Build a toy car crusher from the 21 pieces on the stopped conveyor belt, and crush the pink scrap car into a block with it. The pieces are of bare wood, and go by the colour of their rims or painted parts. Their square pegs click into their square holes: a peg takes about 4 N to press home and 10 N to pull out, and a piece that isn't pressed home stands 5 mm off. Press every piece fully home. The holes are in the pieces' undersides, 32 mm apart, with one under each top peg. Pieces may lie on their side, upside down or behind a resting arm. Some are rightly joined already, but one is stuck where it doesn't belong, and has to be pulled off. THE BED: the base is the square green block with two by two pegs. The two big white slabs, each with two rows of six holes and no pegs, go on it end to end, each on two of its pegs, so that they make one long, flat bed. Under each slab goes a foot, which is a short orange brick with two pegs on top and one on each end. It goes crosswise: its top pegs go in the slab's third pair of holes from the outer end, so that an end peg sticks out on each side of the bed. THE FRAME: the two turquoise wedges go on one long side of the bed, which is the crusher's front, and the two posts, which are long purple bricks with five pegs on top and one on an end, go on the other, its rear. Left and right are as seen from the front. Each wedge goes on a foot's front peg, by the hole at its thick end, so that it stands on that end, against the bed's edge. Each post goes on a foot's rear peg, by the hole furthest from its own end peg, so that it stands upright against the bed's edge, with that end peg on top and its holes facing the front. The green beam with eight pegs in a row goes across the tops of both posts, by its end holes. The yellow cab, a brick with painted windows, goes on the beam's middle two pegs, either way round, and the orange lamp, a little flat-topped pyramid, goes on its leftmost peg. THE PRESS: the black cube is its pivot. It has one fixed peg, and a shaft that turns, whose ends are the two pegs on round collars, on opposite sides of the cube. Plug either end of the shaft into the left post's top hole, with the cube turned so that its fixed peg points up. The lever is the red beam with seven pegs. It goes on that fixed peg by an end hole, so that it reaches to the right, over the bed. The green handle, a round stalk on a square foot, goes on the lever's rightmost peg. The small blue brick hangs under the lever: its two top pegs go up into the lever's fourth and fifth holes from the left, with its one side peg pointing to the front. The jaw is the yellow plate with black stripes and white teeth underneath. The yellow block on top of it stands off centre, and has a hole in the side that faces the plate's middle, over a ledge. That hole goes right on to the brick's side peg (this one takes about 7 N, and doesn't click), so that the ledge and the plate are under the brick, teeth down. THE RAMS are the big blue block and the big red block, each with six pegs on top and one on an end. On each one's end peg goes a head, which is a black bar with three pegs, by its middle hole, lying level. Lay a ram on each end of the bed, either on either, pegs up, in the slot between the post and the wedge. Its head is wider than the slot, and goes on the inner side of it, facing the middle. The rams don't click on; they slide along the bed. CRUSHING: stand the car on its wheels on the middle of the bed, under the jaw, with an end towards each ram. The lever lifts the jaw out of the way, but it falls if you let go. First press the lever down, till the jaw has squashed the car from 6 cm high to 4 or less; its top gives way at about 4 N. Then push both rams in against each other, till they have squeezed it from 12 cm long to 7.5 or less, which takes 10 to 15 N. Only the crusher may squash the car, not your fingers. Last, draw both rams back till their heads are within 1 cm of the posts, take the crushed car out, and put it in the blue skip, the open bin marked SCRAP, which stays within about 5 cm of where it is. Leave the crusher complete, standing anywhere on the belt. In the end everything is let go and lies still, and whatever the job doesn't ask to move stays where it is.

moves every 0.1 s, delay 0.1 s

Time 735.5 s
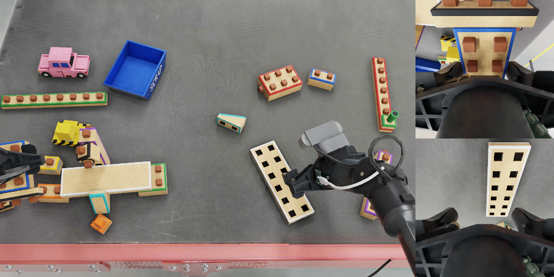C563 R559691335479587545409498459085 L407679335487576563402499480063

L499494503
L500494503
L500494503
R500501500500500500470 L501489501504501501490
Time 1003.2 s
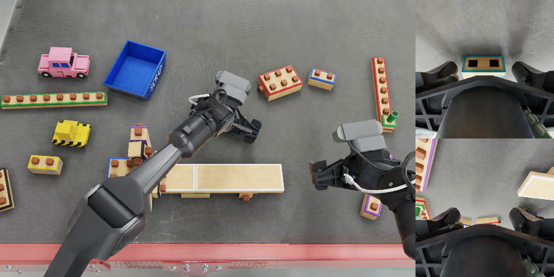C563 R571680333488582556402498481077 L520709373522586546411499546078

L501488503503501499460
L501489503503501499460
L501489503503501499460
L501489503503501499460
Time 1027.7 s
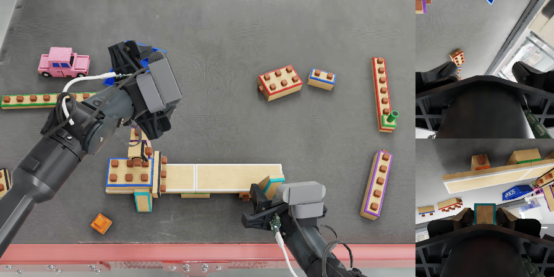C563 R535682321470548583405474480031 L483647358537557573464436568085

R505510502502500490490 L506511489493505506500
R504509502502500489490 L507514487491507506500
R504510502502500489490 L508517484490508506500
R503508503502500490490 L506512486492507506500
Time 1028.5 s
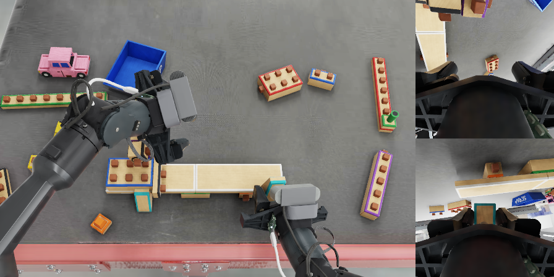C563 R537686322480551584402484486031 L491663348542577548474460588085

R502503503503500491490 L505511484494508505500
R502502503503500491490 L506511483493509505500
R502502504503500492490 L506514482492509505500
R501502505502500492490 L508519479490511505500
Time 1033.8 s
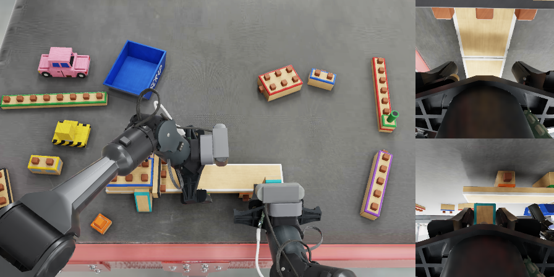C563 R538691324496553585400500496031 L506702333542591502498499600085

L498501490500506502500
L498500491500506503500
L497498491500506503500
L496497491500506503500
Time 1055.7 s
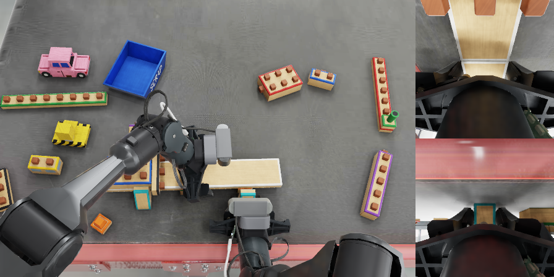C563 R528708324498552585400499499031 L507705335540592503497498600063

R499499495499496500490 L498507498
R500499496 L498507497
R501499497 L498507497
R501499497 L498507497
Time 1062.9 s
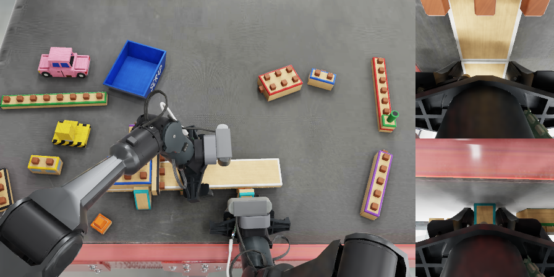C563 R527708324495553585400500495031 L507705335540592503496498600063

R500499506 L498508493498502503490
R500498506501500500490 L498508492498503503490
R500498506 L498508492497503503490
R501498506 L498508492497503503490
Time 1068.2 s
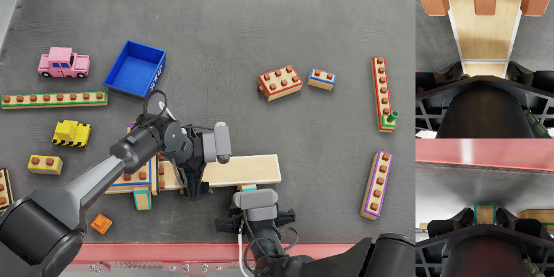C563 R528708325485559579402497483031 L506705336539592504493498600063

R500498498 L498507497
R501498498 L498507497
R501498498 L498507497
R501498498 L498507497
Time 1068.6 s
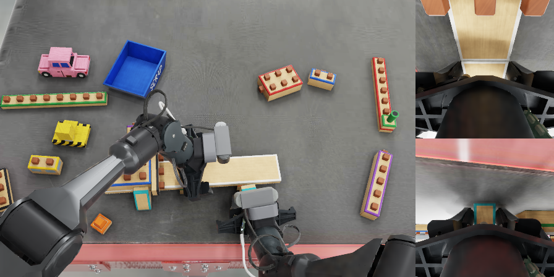C563 R528708325483560579402498481031 L506705336539592504493498600063

R501498498 L498507497
R501498498 L498507497
R501498498 L498507497
R501498499 L498506497
R500498499 L498507497
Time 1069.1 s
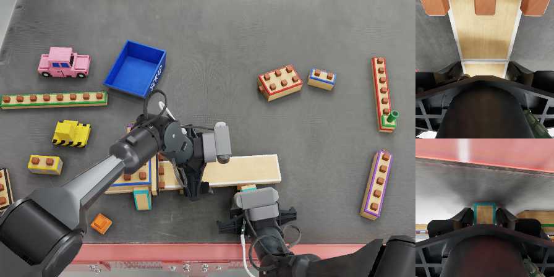C563 R528708325483560579402498480031 L506705336539592504493498600063

L498507497
L498507497
L498507497
L498507497
L498507497
L498507497
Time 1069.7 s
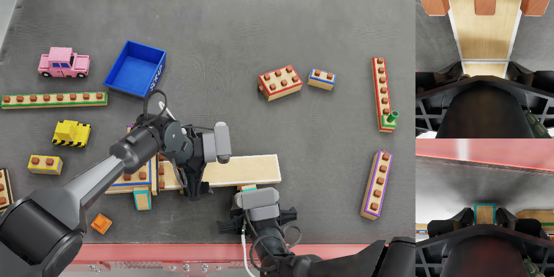C563 R528708325483559579402498480031 L506705336539592504493498600063

L498507497
L498508498
R500500501 L498508499
R500499504 L498509497
R500498507 L498509496
R500498507 L498509495498501503490
R498498506502500501490 L498509494498501503490
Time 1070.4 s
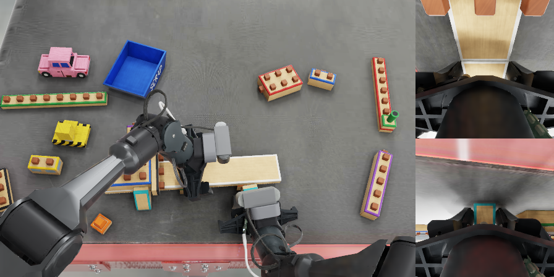C563 R529708325483560578402498481031 L506705336539592505493498600063

R495498505 L499508494498501502490
R494499504501499501490 L500508493
R493499504 L501507494
R491499503501498500490 L502507494498501501490
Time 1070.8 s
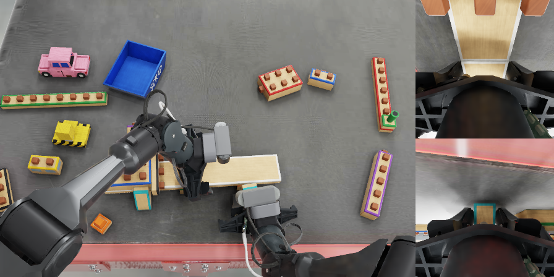C563 R528708326482560578402497479031 L506705336539592505493498600063

R490499503 L503506494
R490499503501498501490 L503506494498500500490
R489499503 L504506494
R489498503 L505506494
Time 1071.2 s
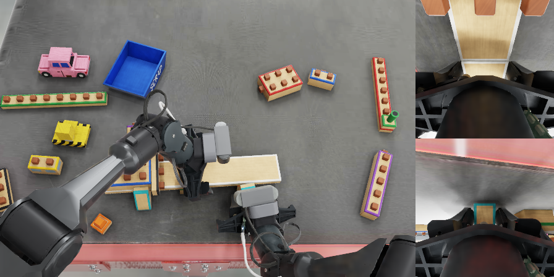C563 R527708326481560578402497479031 L506705336539592505493498600063

R489498503502499501490 L504506494
R489497503503500502490 L504505494
R490497504505501501490 L504506493
R490498504506503499490 L504506493
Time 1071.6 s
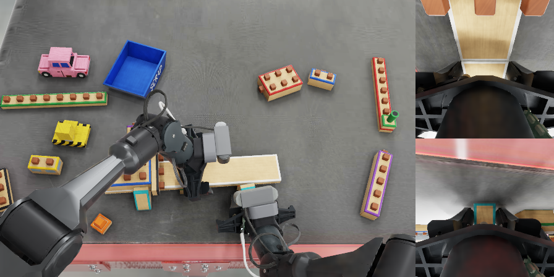C563 R527708326482559579402497480031 L506705336539592505493498600063

R491498504506504501490 L503506493
R492497504505504503490 L503507493
R493497505505505503490 L502507492498501501490
R494497505505506501490 L501508492498502502490
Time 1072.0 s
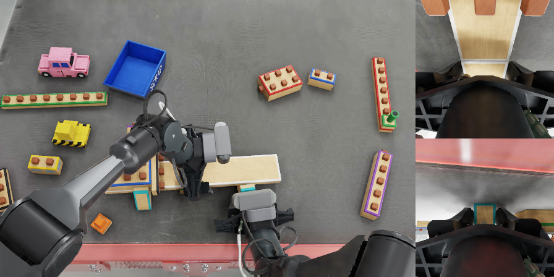C563 R528708326486555582401499484031 L506705336539592505493498600063

R496496506504506502490 L500509492497502502490
R498496507504506503490 L499509492497502503490
R499496507504505503490 L498510492497502503490
R500495507504505503490 L497511491497502503490
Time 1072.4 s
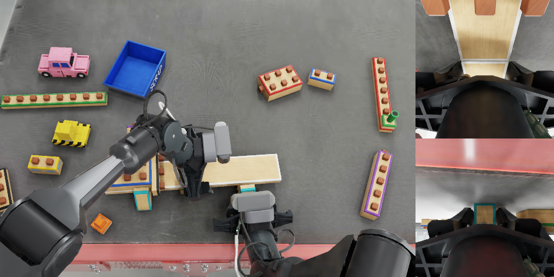C563 R528708326489553584401499488031 L506705336539592505492498600063

R499496507503504502490 L497511491497503503490
R499496507503504502490 L497511492497502503490
R499496507503503502490 L497511491497502503490
R498496507503503502490 L497511491497502503490
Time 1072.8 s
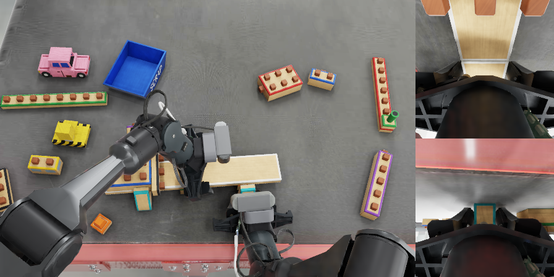C563 R528708326490553584401499489031 L506705336539592505492498600063

R498496506503503502490 L497511492497502503490
R498496506503503502490 L497511492497502503490
R498496507503503502490 L497511491497502503490
R498496507503503502490 L497510491497502503490
R498496506503503502490 L497511491497502503490
R498496507503503502490 L497511491497502503490
R498496507503503502490 L497511492497502503490
R498496506503503502490 L497511492497502503490
R498496506503503502490 L497510491497502503490
R499496503502502502490 L497509493498502503490
R500497500501501501490 L497509495498501503490
R500498498 L498508497499501502490
R501499496500501500490 L498507498
R501499496 L498507498
R503498497495494500490 L498507498
R505497499490488500490 L497507498
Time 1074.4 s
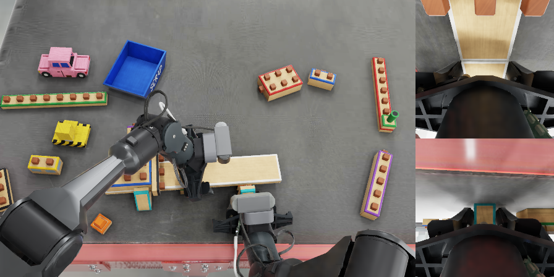C563 R528708325489554584401498488031 L506705336539592505492498600063

R504498499491489499490 L498507498
R500500499495493498490 L498507498
R499501499498497498490 L497507498
L498507498
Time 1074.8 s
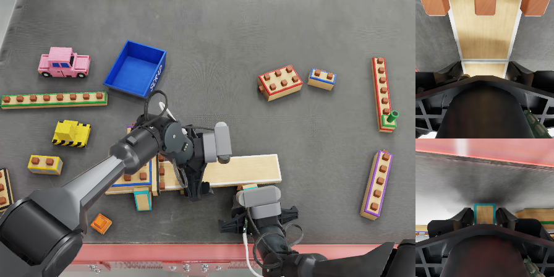C563 R529707325482561577402497479031 L506705336539592505492498600063

L498507498
L497507498
L498507498
L498507498
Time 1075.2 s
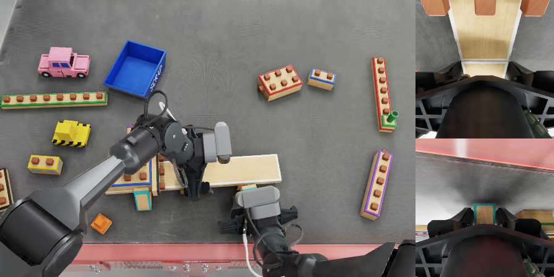C563 R528708324481561577402498478031 L506705336539592505492498600063

L497507498
L497507498
L498507498
L498507498
L497507498
L498507498
L498507498
R499499501501500501490 L498508498499500502490
R499500501 L498508499
R499499503 L498509498
R499498506 L498509497
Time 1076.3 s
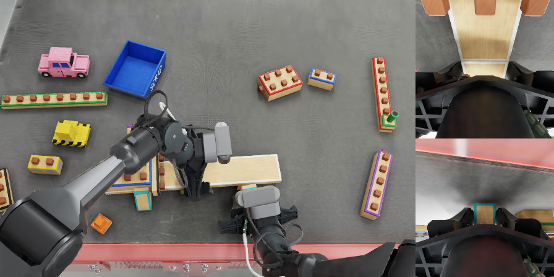C563 R528708325481561577402497479031 L506705336539592505492498600063

R499498506502500501490 L498509495498501502490
R498497505 L497510494498502503490
R497501502 L500508494498501502490
R496504500500498499490 L502505494498501500490
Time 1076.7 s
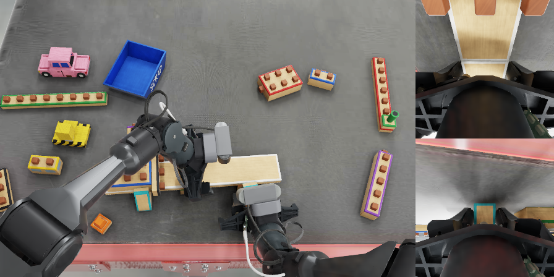C563 R529707326482561577402496480031 L506705336539592505492498600063

R492505499499496499490 L505503495498500499490
R488506498499495499490 L507502495498500498490
R486504498499494499490 L508502495
R486501499500494500490 L510501495499499497490
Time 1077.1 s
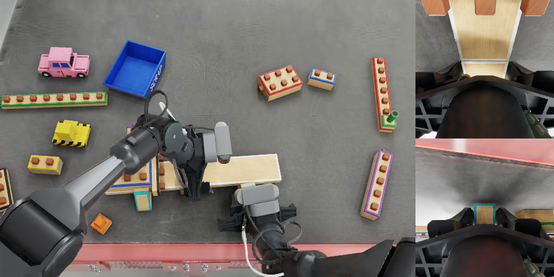C563 R528708326481561577402496478031 L506705336539592505492498600063

R486500499501494500490 L510501495499499497490
R484499499501494500490 L511501495499499496490
R482498499501493500490 L512500494498500496490
R485498499501494500490 L510502494498500497490
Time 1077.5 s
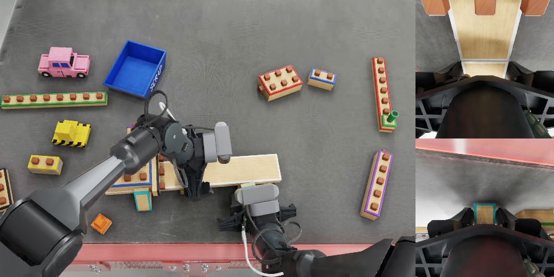C563 R528708326481562576402496479031 L506705336539592505492498600063

R488498500501495500490 L507503494498500498490
R488498500502495500490 L507503494
R487498500502495500490 L508503494
R487498500501495500490 L508503494
R487498500501495499490 L508503494
R487498500502495499490 L508503494
R487498500502495500490 L508503494
R487498500501495500490 L508503494
R487498500501495500490 L508503494
R487498500502495500490 L508503494
R487498500501495500490 L508503494
R487498500501495500490 L508503494
R487498500502495500490 L508503494
R487498500501495500490 L508503494
R488498500502496500490 L507504493
R489499501503497500490 L506504492497501499490
R489499501505499499490 L506504492
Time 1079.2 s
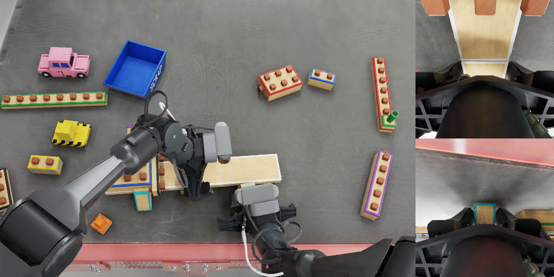C563 R528708326481561577402496478031 L506705336539592505492498600063

R489499502506501498490 L505505492497501499490
R490498502506502501490 L505505492
R491497501506502504490 L504506492497501500490
R491497501506502502490 L504507491497502500490
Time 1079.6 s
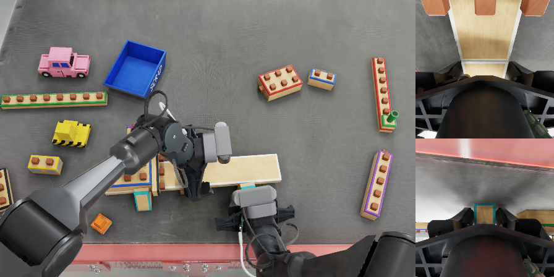C563 R528708327485558580402498482031 L506705336539592505492498600063

R492497501506502499490 L503507491497502501490
R493496502506503501490 L502508490497502501490
R494496502506503504490 L501508490497502502490
R496496503505503503490 L500509489496503502490
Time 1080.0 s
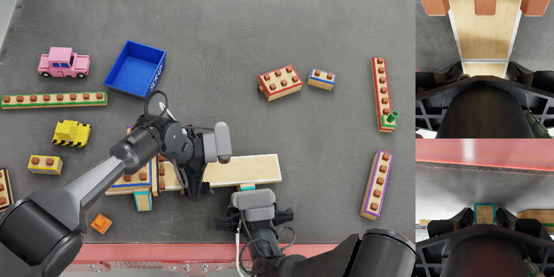C563 R528708327488554583401499486031 L506705336539592505492498600063

R497496504504504501490 L499510489496503503490
R498496504504504502490 L498511489496503503490
R499495505505504502490 L497511489496504504490
R498495505504502502490 L497511488496504504490
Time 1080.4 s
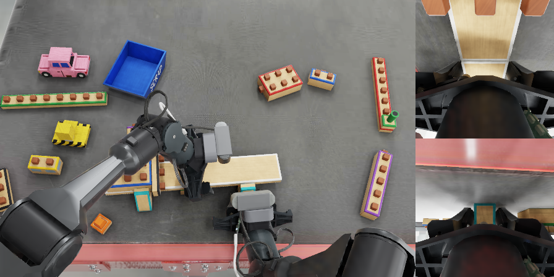C563 R528708327491553584401499489031 L506705336539592505492498600063

R498495505503501502490 L497511489496503504490
R498496505503501502490 L497511489496503504490
R497496505503501502490 L497511489496503504490
R497495505503501502490 L497511489496503503490
R497495505503501502490 L497511489496503503490
R497496505503501502490 L497511489496504504490
R497495505503501502490 L497512489496504504490
R497495505503501502490 L497511489496503504490
R497496505503500502490 L497511489496503504490
R497496505503501502490 L497511489496503504490
R497495505503501502490 L497511489496503503490
R497495505503501502490 L497511489496503503490
R497496505503501502490 L497512489496503504490
R497495505503500502490 L497511489496503504490
R499492509504501501490 L497512478493506505490
R500488513506501501490 L496513467489508506490
R500484515508502501490 L495514457486511507490
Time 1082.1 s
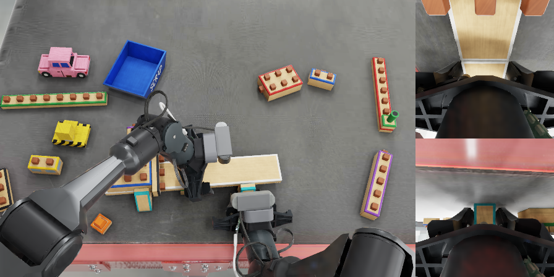C563 R528708327491552585401499490031 L506705336539592505492499600063

R500479517510502501490 L494516446482514509490
R500477518512503501490 L493516441480516509490
R500478518511503502490 L493516443481515509490
R500478517511503502490 L493516444481515509490
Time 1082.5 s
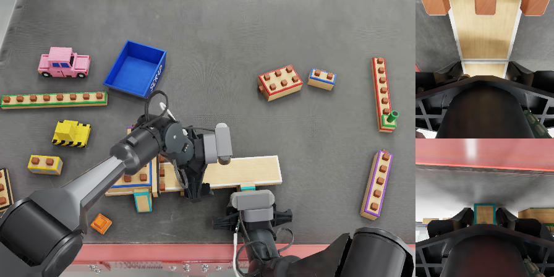C563 R528708327491553585401499489031 L506705335539592504493499600063

R500478517511503502490 L493515444481515509490
R500478517511503502490 L493515444482515509490
R501478517511503502490 L493515444482515509490
R500478517511503502490 L493516444482515509490
R500478517511503502490 L493516444482515509490
R500478517511503501490 L493516444481515509490
R500478517511503501490 L493515444482515509490
R500478517511503502490 L493515444482515509490
R500478517511503502490 L493516444482515509490
R500478517511503502490 L493516444482515509490
R500478517511503502490 L493515444482515509490
R500500500500500500490 L500500500500500500490
hold
R500498502 L500502494
R500498502 L500502494
R500498502501500500514 L500502494
R500498502501500500513 L500502495
R500498502501500500510 L500502495
L500502495
L500502495
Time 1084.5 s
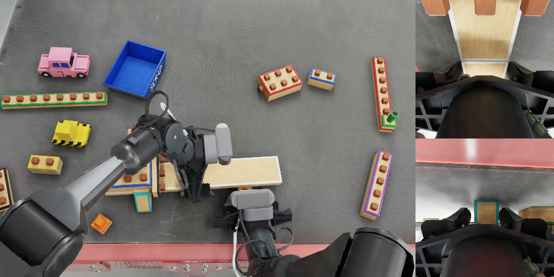C563 R528708327491553585401499490042 L506705335539592504493499600063

L500501495
L500501495
L500501495
L500502495
L500501495
L500501495
L500501495
L500501495
L500501495
L500501495
R500495494 L500501495
R501490487 L500501495
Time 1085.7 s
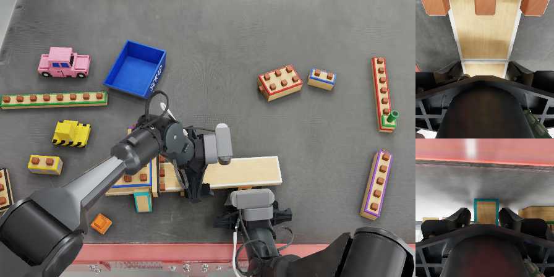C563 R527707328490552585401499489042 L506705335539592504493499600063

R503482480 L500501495
R506477475 L500501495
R519472475 L500502495
R532469477 L500501495
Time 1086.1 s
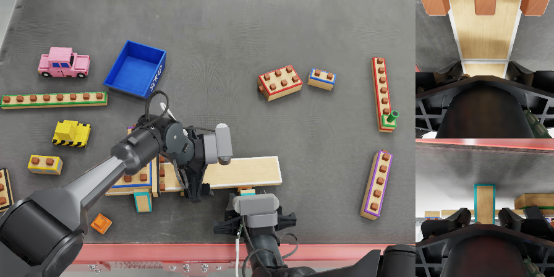C563 R528699322489550586401498489042 L506705335539592504493499600063

R540476485498502498500 L500501495
R541484491497502497500 L500501495
R532493496497500497500 L500501495
R522492511498505499518 L500502495
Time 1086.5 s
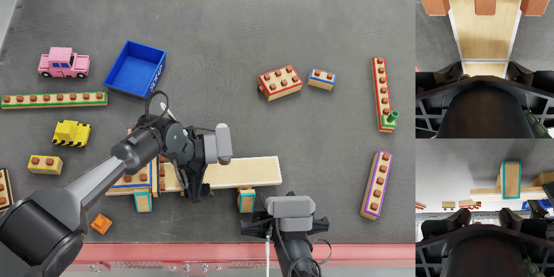C563 R542688319494549587400496495042 L506705335539592504493499600063

R513488524499510502518 L500502495
R507478538502512506509 L500501495
R503472547504511508500 L500501495
R498476543503505506500 L500501495
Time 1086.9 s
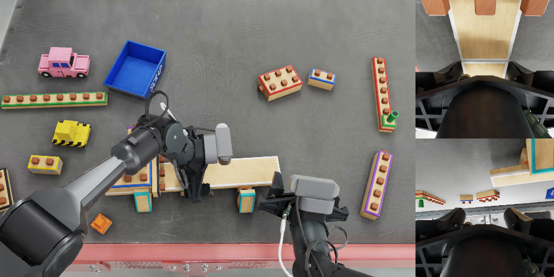C563 R552681328507546588401491513060 L506705335539592504493499600063

R493480538503500505500 L500501495
R490483533503497504500 L500501495
R489483533503496504500 L500502495
R494475540506496505500 L500501495
